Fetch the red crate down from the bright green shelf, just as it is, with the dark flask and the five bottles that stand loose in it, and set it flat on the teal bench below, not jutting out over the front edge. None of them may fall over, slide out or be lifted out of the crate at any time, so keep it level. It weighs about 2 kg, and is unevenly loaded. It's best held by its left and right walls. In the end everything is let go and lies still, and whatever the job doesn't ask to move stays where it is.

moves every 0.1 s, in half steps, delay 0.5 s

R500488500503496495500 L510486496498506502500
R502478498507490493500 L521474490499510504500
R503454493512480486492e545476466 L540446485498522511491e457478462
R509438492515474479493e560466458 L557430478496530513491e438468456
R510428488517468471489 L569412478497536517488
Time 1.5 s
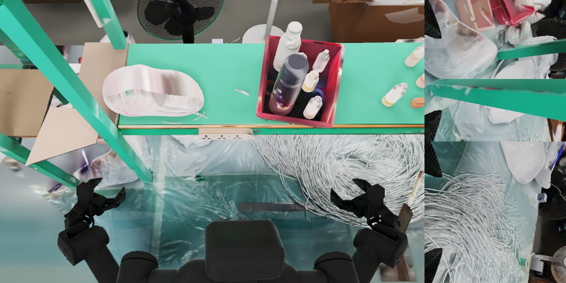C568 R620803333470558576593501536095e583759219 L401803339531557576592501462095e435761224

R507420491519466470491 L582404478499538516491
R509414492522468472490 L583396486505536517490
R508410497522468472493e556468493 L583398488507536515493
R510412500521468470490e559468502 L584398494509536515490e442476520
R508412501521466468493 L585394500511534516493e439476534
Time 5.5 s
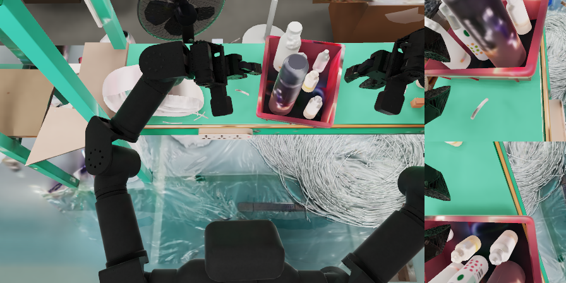C568 R600696377490594532406481529037e613666294 L529700390556574537418555516036e440681316

R477580520 L545566525
R483580519e510518496 L542564523
R488570516e506514499 L536556522
R502546512 L525538516
R499532508 L516528510
R499516504500502500464 L505514507500500500464
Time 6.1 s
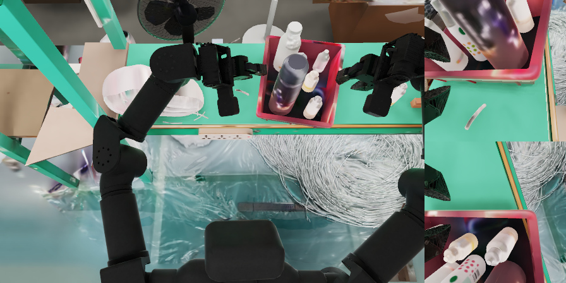C568 R596704380491594532406481528037e614669293 L535706393557573537418555516036e444682316

R498506500500502500464 L500506502498500500464
R500500500500500500474 L498502500498500500475
R500500500500500502490 L504500497500500500483
R500502500500500500490 L504500497500500500483
R500502500500500500490 L504500497500502500483
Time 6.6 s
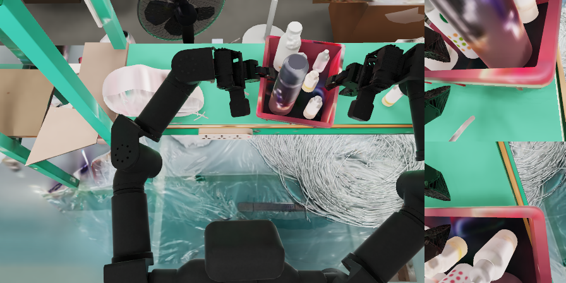C568 R594717384491594532406481528032e615673294 L543716398557574537418555516031e453684317

R500494500 L504494499
R500486500 L504486499
R500476498 L504476497
R500468498 L503464495e495476497
R499470496 L503460495e489476498
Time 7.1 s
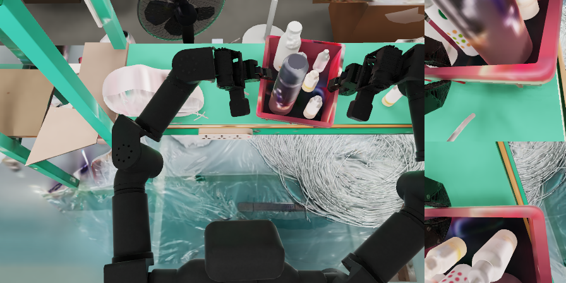C568 R594717384491594532406481529011e615673294 L542717398556574537417554516017e453684317

R497472496 L502458498
R498480498 L504466499
R500488502 L504472501
R500492502 L504474501
R500492502 L504474501
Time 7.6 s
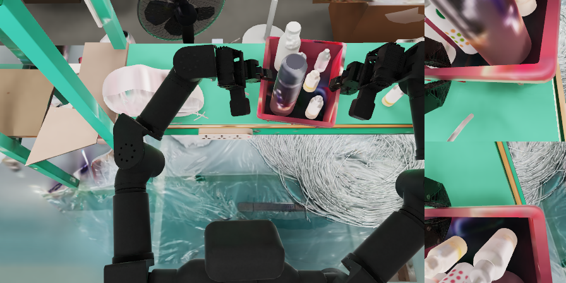C568 R594714383492595531406482529011e614672294 L542716397555576535417553516016e455681317

R500492502 L505474503501498494490
R500492502 L505474503501498494490
R500494502 L504476501
R500496500 L504482501
L504486499
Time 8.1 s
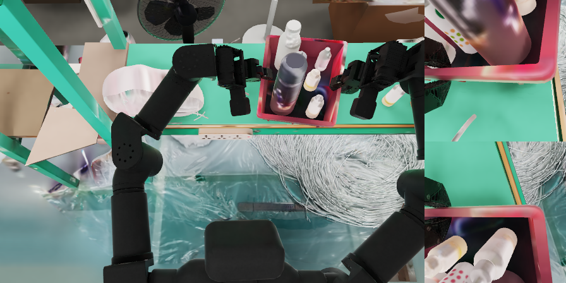C568 R594712382491595531406482529011e614671294 L542714396554576535416552516015e454680317

L504490499
L504492499
L504496499
L504496499
hold
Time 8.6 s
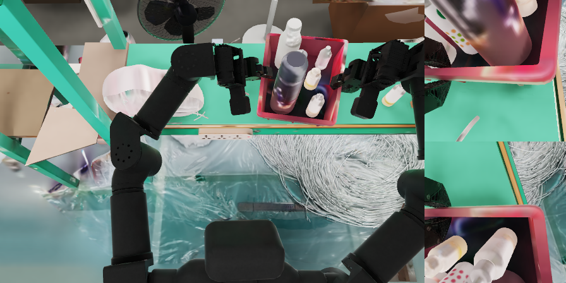C568 R594711383491594532406481529011e614670294 L542713397555575536417553515016e453680317

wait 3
R496500487 L497500484
R491500471 L493500469
R480500442 L483502436
R475500421500496500490 L475504413500500500490
R466498406500494500490 L466504394500500500490
R459498399 L459504387500500502490
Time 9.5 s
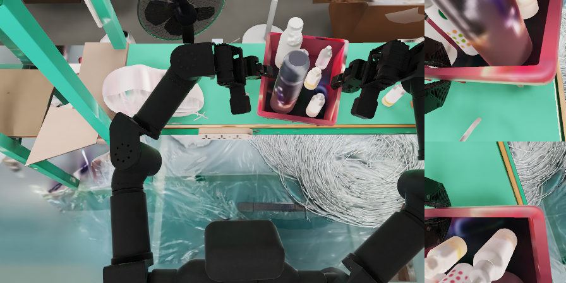C568 R594711382491594532406481529011e616671292 L542711397555575537417554515017e451680316

R451498401500494500490 L451504386502500502490
R450498403502492500490 L449504387502498502490
R444498404502492500490 L445504389e425542462
R442496406502492500490 L444504392502498500490e430540457
R440496409502492500490 L440504394502496500490
